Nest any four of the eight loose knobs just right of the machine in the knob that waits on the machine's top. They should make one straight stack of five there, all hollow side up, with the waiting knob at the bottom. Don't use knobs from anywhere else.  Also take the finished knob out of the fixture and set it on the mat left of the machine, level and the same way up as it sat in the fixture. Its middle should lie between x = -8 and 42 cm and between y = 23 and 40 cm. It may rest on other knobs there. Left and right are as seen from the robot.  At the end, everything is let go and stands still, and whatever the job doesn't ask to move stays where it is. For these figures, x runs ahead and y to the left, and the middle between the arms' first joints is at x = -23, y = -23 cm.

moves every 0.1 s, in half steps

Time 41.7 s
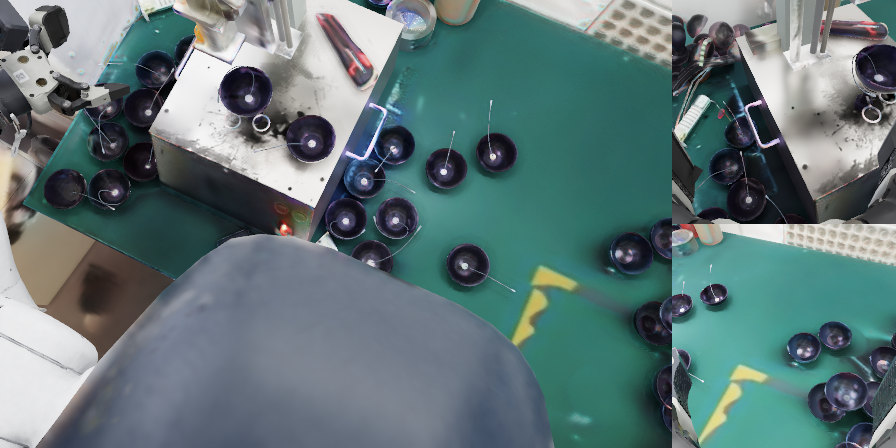C579 R627664241506526596600504492121e558687156 L427659335574527562564498424121e400681231

R481520510495492498500
R460540519491484496500
R450552525488482495494e495486462 Le474486485
R450552525487482498494e499480455 Le467482481
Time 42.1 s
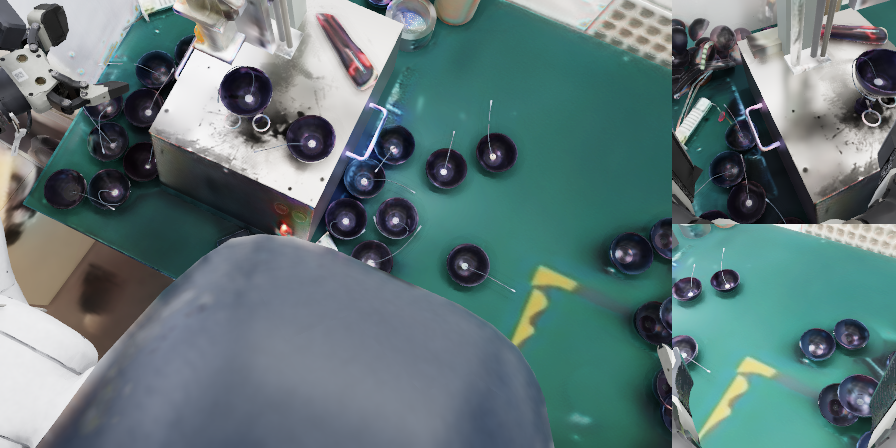C579 R620671245498531595600501502118e557686153 L427659335574526562565498424121e398680230

R446556522485478497500 L499506498
R465536515491486496500
R466536516492486498500 L508500498
R455544522489482497500e510486476 L513504495500502500500
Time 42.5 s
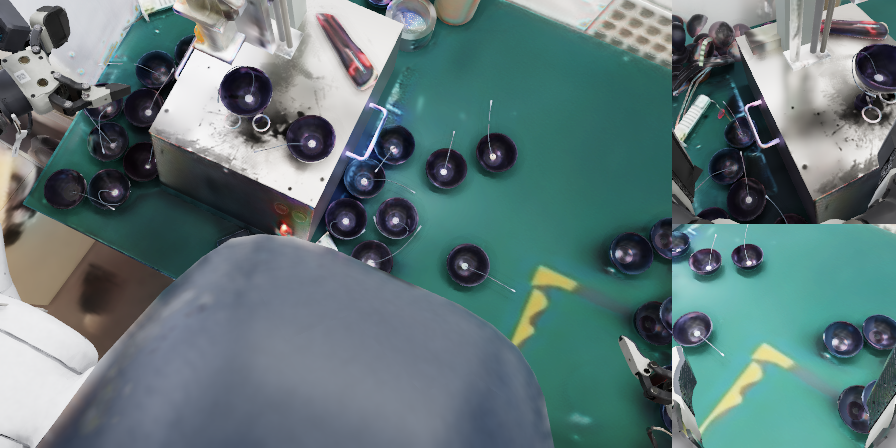C579 R611679249488538592599499514116e557684151 L428660335574527562564499423121e397680229

R449552523486480496500e514482475 L516508491e481488481
R464540513489486497500 L511506494e476484481
R466536516492486498493 L517512489499506503495
R457544521489482497493e519486485 L526514486501508502495
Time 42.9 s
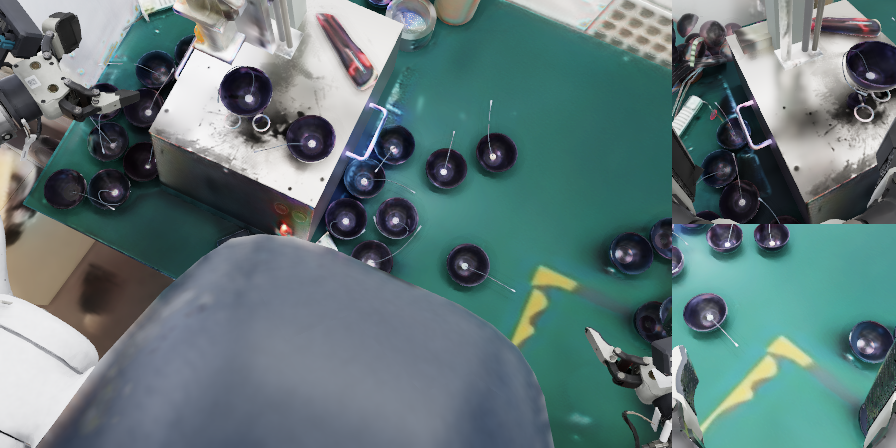C579 R603688253479545587597497525112e559682148 L431661333575528560562499422118e395678226

R449550523486480496500e528480480 L533514485500506500500
R465536515491486496500 L524510489
R465536515492486498500 L525510487500506500500e483488482
R456546519489484497500e530484493 L532516483498508501500e480486479
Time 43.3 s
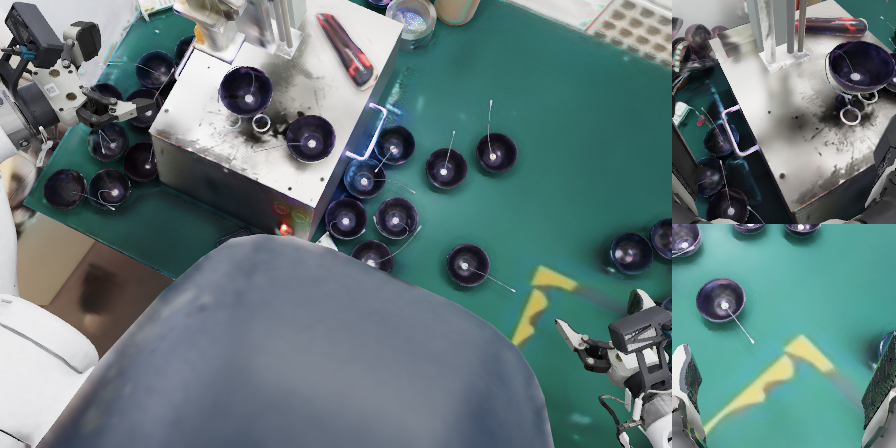C579 R594696257471552581593497536110e563680146 L436664331578528557559499419116e396679224

R449550523486480496500e538482498 L537522480497508504500
R464536513489484497500 L525512487
R468534517492486498493 L525512487500504500493
R460542522491484496493e539484509 L532516483500506500493e483486482
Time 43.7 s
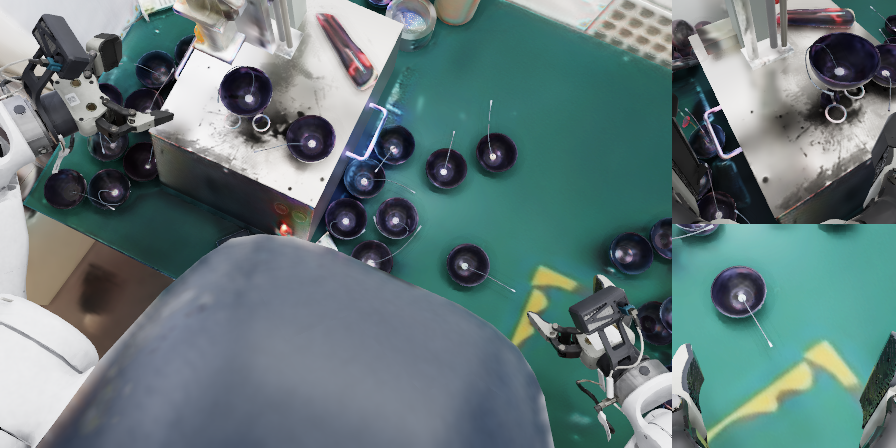C579 R586704261464558573589498546106e569678147 L442667328579529554556499417112e396679222

R450548525488480495500e550478509 L539516479499508498495e478482480
R466536514490484494500 L525516484498506501500
R468534517491486496500 L524514485500506500500
R461540521491484496500e542486523 L530514484500506500500
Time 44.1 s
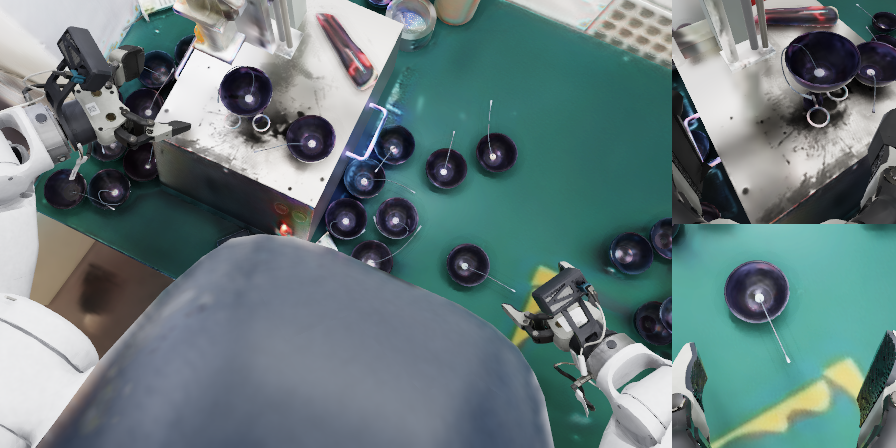C579 R578713265458564564583499556103e575676150 L448670325581530550553499415110e395677220

R459540520491482496500e549480524 L532514483500506500500e478484489
R469536514491484496500 L526510486500506500500e467476490
R476528515494490497494 L519514485497506504494
R480522513494492497494e533482519 L515510490498504501494
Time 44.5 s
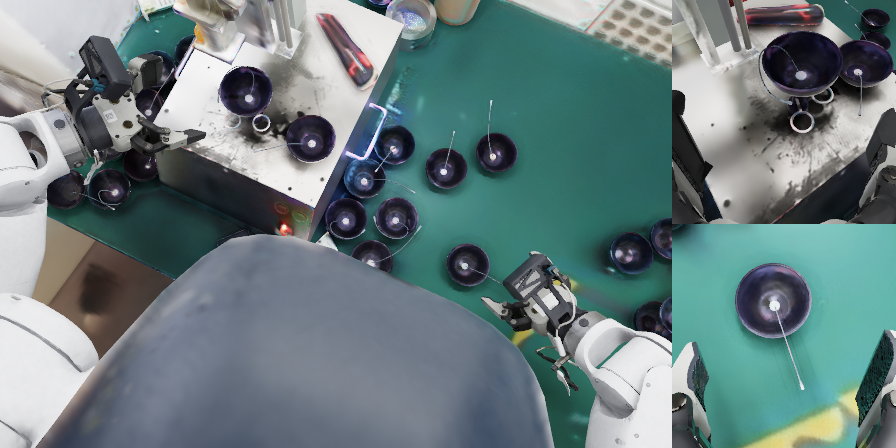C579 R571719268453568556577500564100e582674155 L452672323583530547550499413106e392675219

R481518510495492498500e540474515 L511506492
R490516503495492496500 L510506493e469476494
R493512504496496497500 L510504493e462470493
R494510506497496499500e526480511 L509510491499504503500
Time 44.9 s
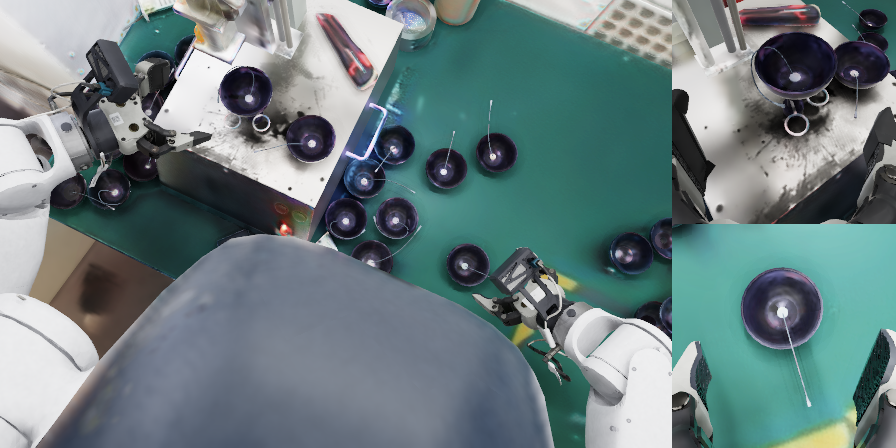C579 R568722269452570552574501567098e586672157 L454672322583530547550499413104e389673218

R492508507e531476511 L508506493
R498510501498496496500 L506502494
R495510503496496497500 L506502494e470474498
R495508503 L506502494e463470499
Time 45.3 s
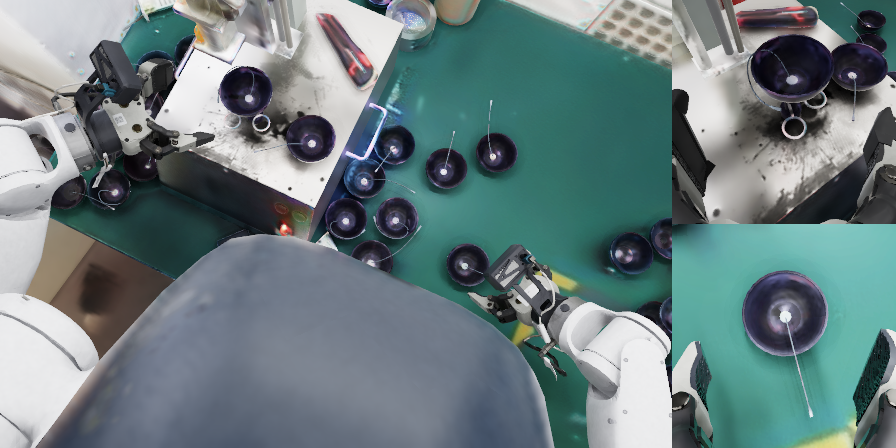C579 R566724270451571550573502569098e590669159 L455673322583530547549499413104e387671218

R496504505e517486507 L502508492
Re518484504 L502504495
R505502497
R504500500
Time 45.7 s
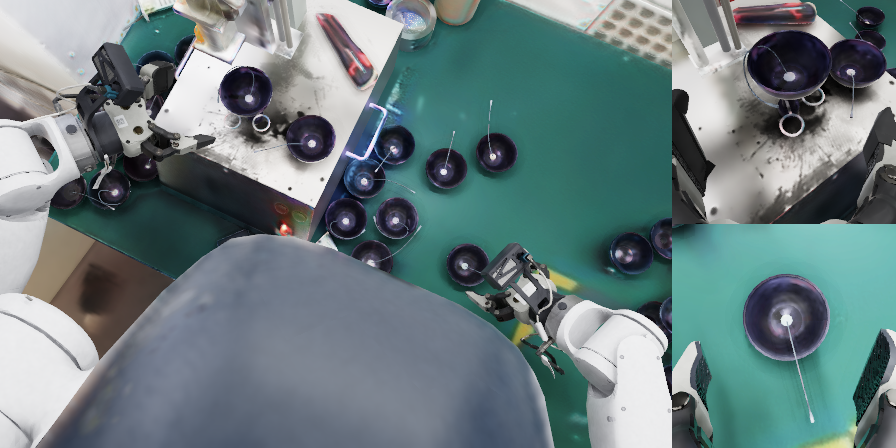C579 R566724270451571550573502569098e592668160 L455673321583531546549499413104e385669218

hold
hold
hold
hold
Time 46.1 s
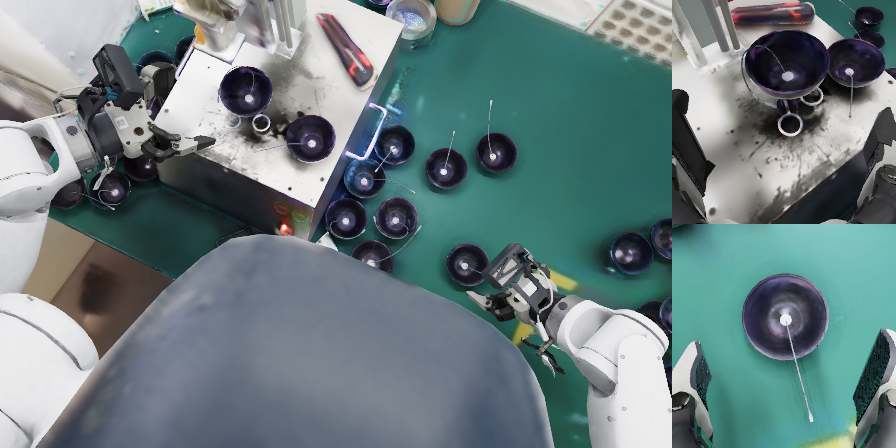C579 R566724270451571550573502569098e592668160 L455673321583531546549499413104e384669218

hold
R491508509 L519506510
R480518518 L535512519500502500500
R473530521 L546514523
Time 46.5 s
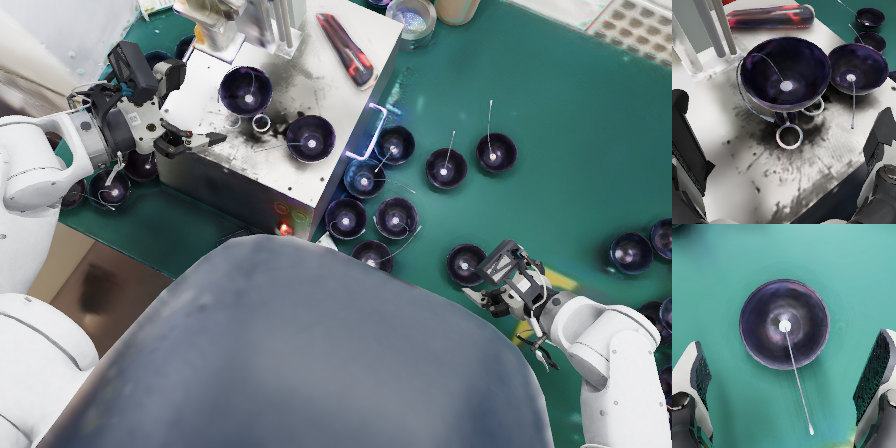C579 R564727272452572550573501569098e591669162 L460675323584531546548499412104e385670221

R478532519e499510523 L543514525e499506539
R481528515e504502520 L538512520e496502534
R490524510 L531514515
R491518509 L525510514
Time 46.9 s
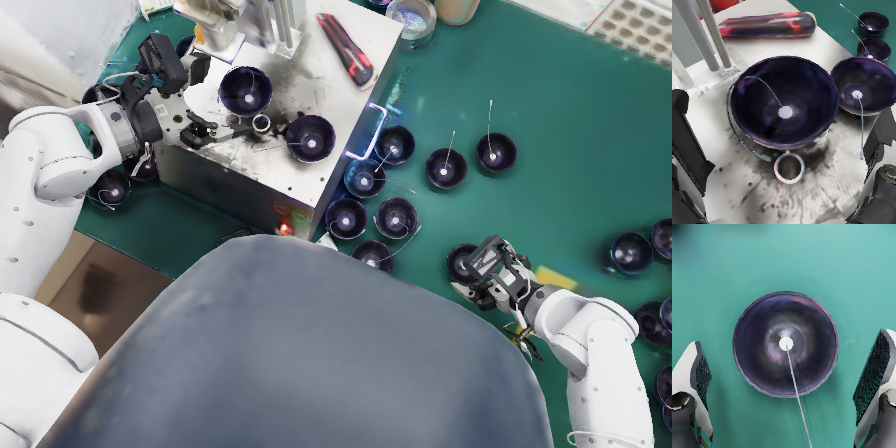C579 R561733275451572550573502569098e590671165 L467678327584531545548499412104e386672227

R490510507 L515504510
R494510506e509494509 L511504508
R497510504e514490509 L511506508
R502512499 L511504508
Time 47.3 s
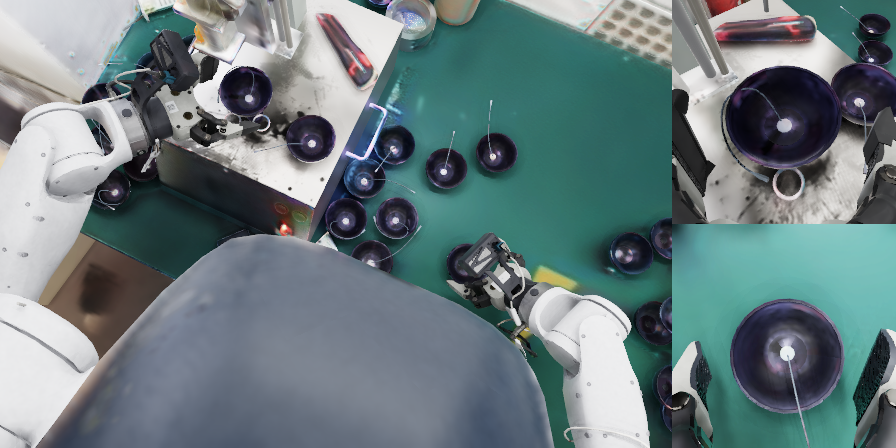C579 R560735275451571550573502569098e591671167 L470679328584531545548499412104e387673230

R502510499 L511504508
R498510501 L511506508
R496510502 L511506508
R496508502e508494507 L508504507e499500510
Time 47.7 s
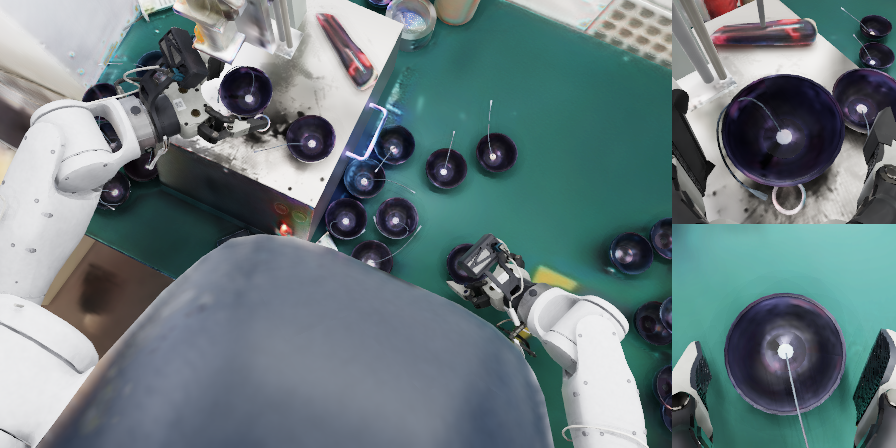C579 R561737275451572550573502568098e591671167 L472679329584531545548499412104e388674231

R496504502500498500460e510492506 L503502505499500498460e497498506
R502502499499498498460 L499502503500500500460
R502500499500500500460 L498500501500500500460
R500500500500500500460 L500500500500500500460
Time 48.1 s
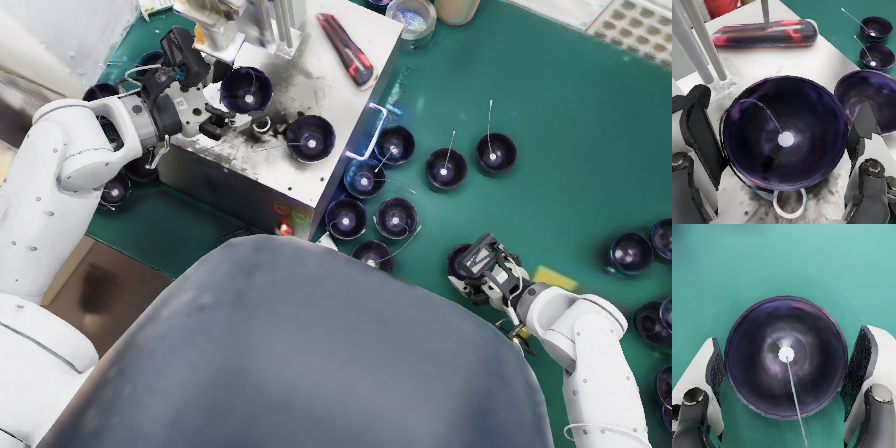C579 R560737276451572550572502569080e592670168 L472680330584531545548499412082e387673232

R500500500500500500460 L500500500500500500460
R500500500500500500460 L500500500500500500460
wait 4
R498476501 L494490497
R496452502 L487482493
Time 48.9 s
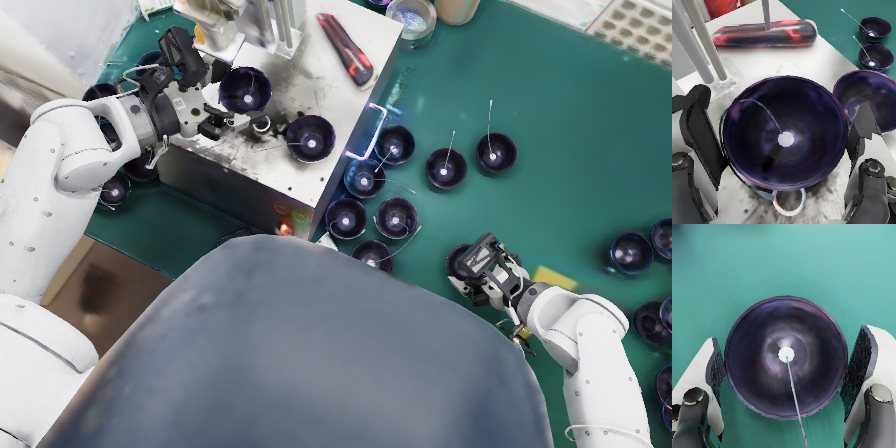C579 R560735275451572549573503569080e593670168 L472678330584530545548498412082e387673231

R486436512 L465484482
R475436520 L449492473
R469436523 L444498471
R464444526 L440506473
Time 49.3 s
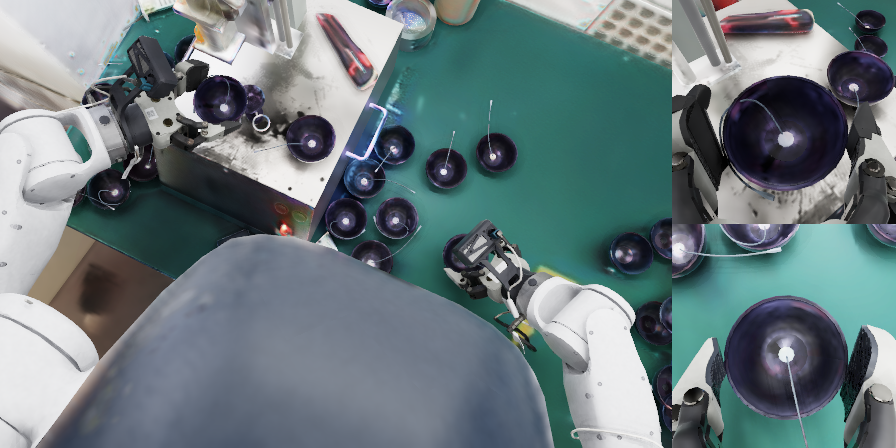C579 R555723278451572549573502568080e594668169 L462677324584530545547499412082e383669224

R458448532 L434516474500494500490
R450450534 L430522476500492500490
R465466523 L453516484e477464467
R464466522 L453520489498494501490e471460472
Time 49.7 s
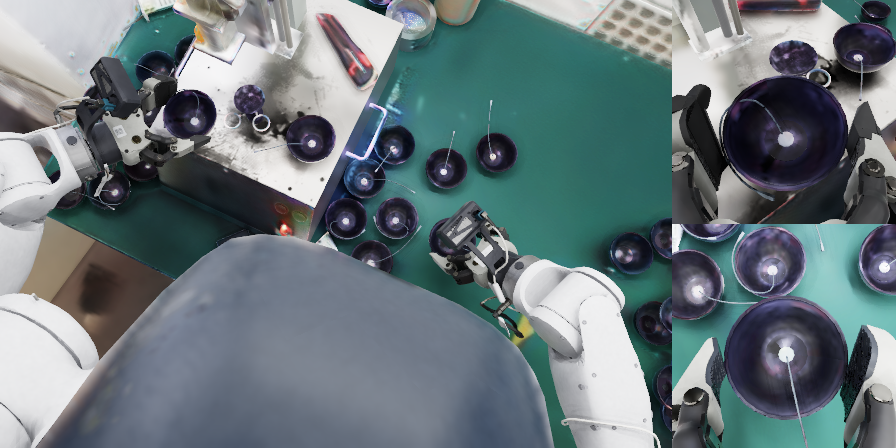C579 R548716283452572549573502569080e593670174 L451679320583529548550499413082e382665214

R459462525 L444530480498494501490
R449448532 L431536478498492501490
R465464523 L454524486498494501490e482466475
R465464523 L453522489498494501490e474458482
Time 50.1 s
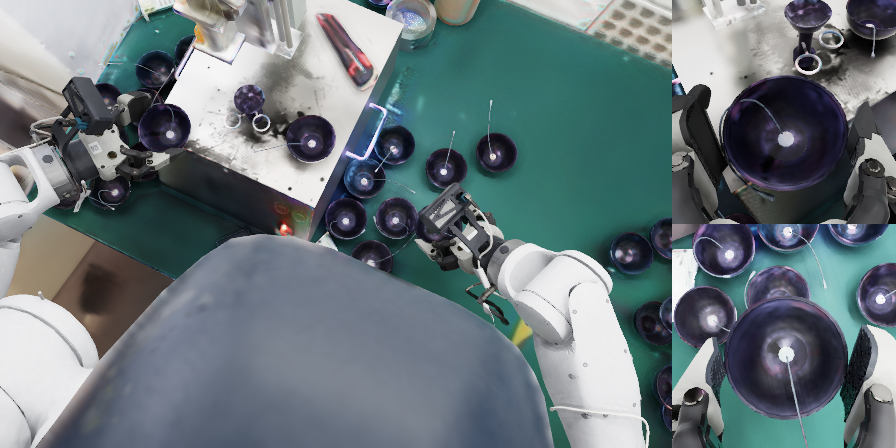C579 R541709288452572549573502569080e591673180 L441684317581529551553499415082e380659208

R460460526 L446532479498496501490
R449448532 L432536480498492501490
R464464522 L454522486498494501490e484466483
R464464522e478514535 L452522487498494501490e475456491
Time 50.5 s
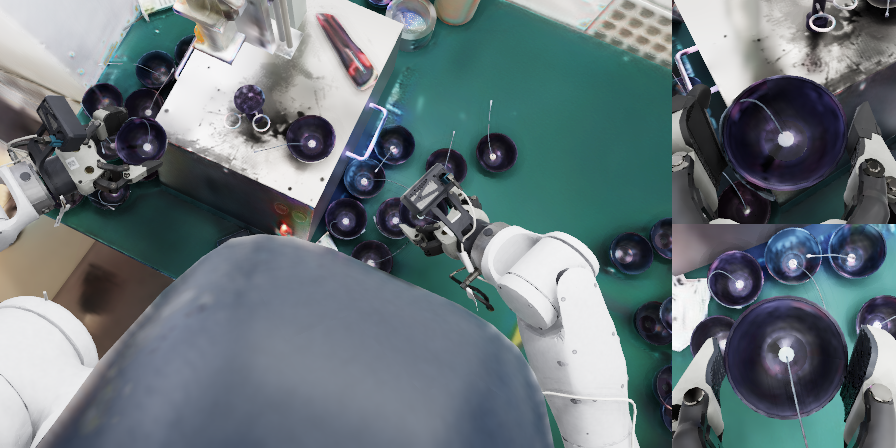C579 R534702293452572549573502569080e589675188 L431689314579529554556499417082e378654204

R457462525e475514546 L445532478498496501490
R447448533 L433538477498492501490
R464464522 L455522488498492501490e486468494
R463466520 L455520488498494501490e475458500
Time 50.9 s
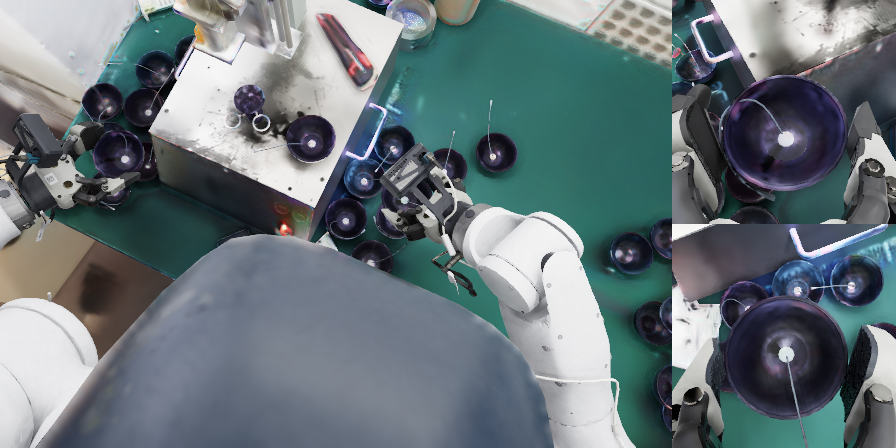C579 R526695297451572550573502569080e585676196 L420694310577529557560499420082e376649201

R455464522 L446530477498498501490
R444454528 L433538477498492501490
R463468520e501484540 L454522486498494501490e481468503
R462470518e504478541 L454522486498494501490e473458512
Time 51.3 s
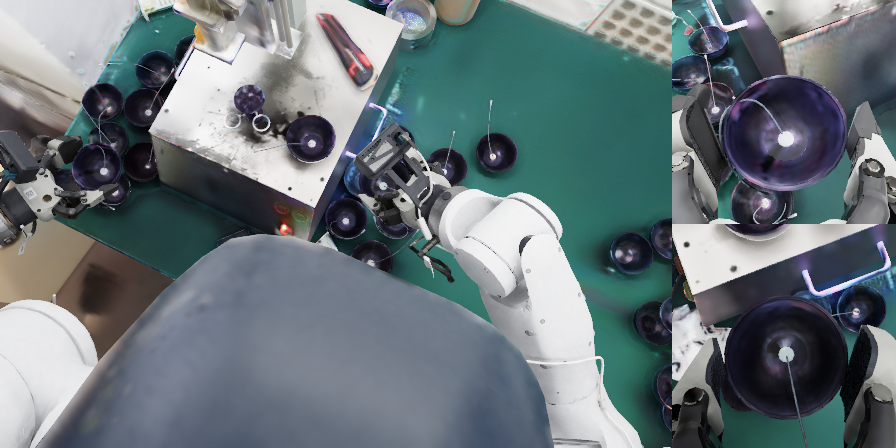C579 R518688301451572550573502569080e582675205 L410699307575529560563500422082e374645201

R460470522 L446530477498496501490
R445460525 L434538474496494502490
R459470517 L456524485e481472515
R465474515e501476536 L456524485498494501490e476466522
